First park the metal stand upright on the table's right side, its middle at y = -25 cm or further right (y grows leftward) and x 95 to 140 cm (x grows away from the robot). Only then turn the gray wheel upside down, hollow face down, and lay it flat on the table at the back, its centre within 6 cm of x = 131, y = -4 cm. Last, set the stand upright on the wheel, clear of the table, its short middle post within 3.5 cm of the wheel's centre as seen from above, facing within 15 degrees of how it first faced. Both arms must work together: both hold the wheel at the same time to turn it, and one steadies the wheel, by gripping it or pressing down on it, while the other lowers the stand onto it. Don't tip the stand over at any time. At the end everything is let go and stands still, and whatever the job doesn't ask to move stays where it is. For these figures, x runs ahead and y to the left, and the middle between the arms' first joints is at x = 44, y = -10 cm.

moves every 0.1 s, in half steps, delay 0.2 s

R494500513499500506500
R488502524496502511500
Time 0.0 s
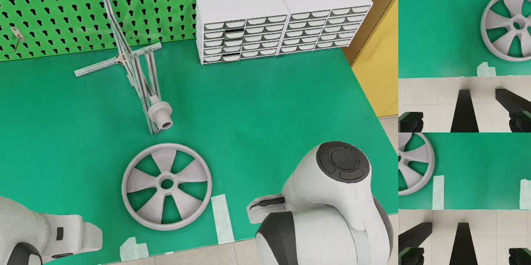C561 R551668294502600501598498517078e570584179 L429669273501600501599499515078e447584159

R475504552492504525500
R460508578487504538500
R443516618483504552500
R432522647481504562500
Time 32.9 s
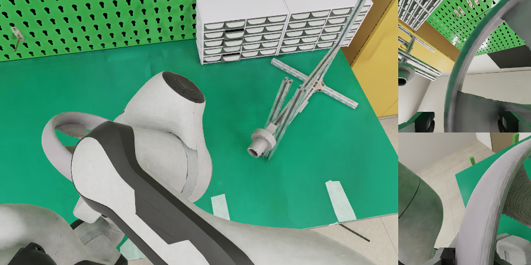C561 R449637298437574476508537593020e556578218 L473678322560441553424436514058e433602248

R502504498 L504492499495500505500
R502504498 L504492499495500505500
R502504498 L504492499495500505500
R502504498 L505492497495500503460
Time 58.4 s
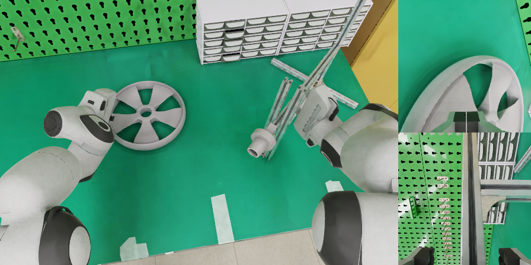C561 R574686390452500588500600500059e566600268 L424726393525579556532438572001e428632267

L505482505505504497499
R501496496 L502488500
R501496496 L500492498
R501496496 L499496496
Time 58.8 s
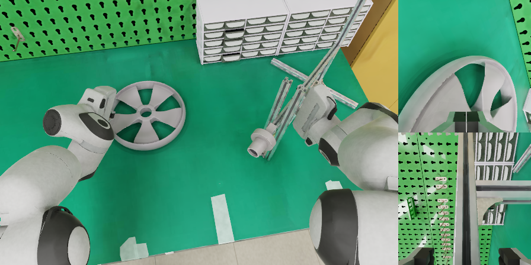C561 R574687391452500588500600500059e566601269 L424723394527577558533436569001e428632266

R501496496 L501496496
R501496496 L503498496
R501496496 L503498496
R501496496 L503498496
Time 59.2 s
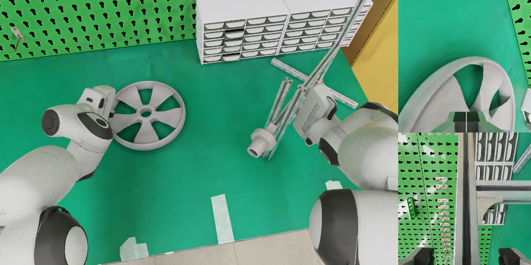C561 R574686391452500588500600500059e566601269 L424723394527576558533436569001e427632266

R501496496 L503498496
R501496496 L501498496
R501496496 L501498496
R501498496 L501498496
R501498496 L501500496
R501500496 L501500496
R501500496 L501502496
R501500496 L499502496
L499502496
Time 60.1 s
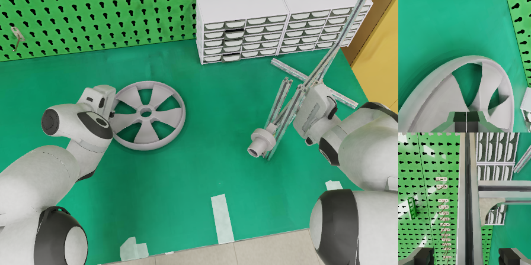C561 R574686391452500588500600500059e566601269 L425723394528577558533436569001e427632266

hold
hold
hold
hold
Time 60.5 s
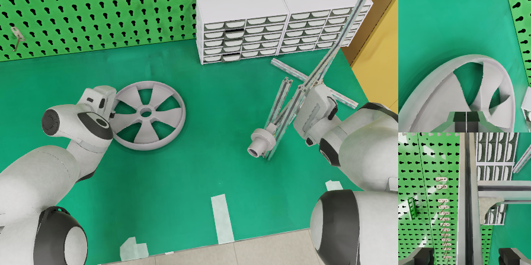C561 R574686391452500588500600500059e566601269 L425723394528577558533436569001e427631266

hold
hold
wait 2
R498502500502498500460
R500502500502498500460
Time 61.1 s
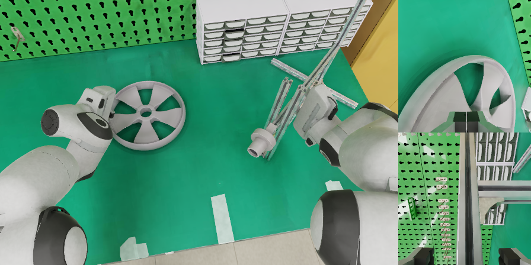C561 R574686391452500588500600500059e566601269 L424723394528577558533436569001e427631266

R500502500502498500473
R500502500502498500494
hold
hold
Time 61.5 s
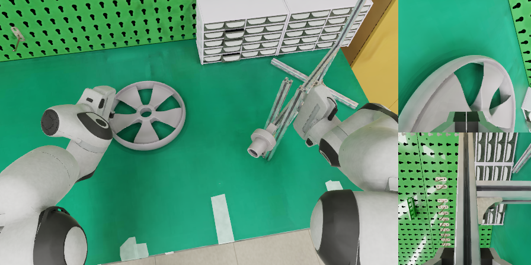C561 R574687390452501588500600499020e566601269 L424723394528577558533436569001e427631266

hold
R500498502502498500480
R500498502502498500480
R500498502502498500481
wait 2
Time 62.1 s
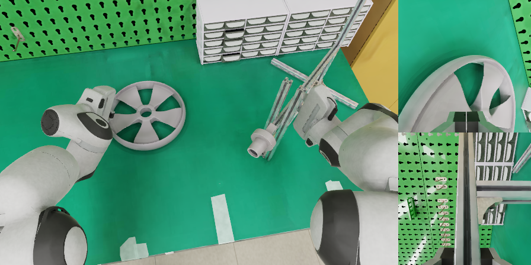C561 R574687390452500588500600500020e566601269 L424723394528577558533436569001e427631266

R500486502
R500472502502498498490
R500442502
R500414502
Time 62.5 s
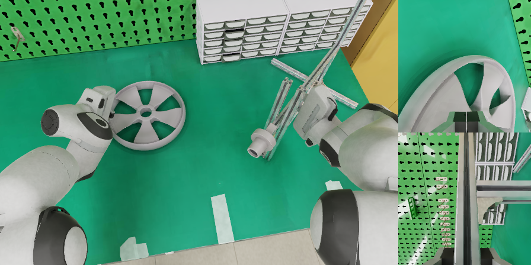C561 R574686390452500588500600500020e566601269 L424723394528577558533436569001e427631266

R500384502
R500356502
R499348504
R499350504506504503490
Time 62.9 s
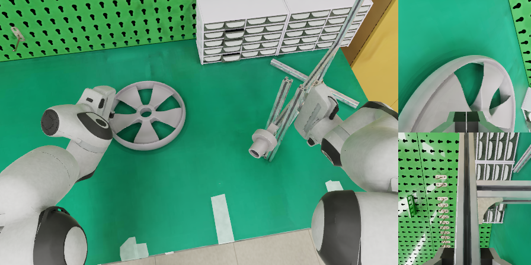C561 R574684390450502586501600498020e566599267 L424723394528577558533436569001e427631266

R498374502506504503490
R498398502506504503490
R496418499506504503490
R496428499506504501490
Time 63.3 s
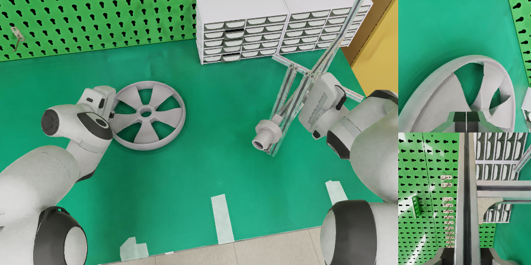C561 R574674391450502586501600498020e566596263 L424723394528577558533436569001e428631266

R496428499506504501490
R496426501506504501490
R498426502508504501490
R498436500508502501490
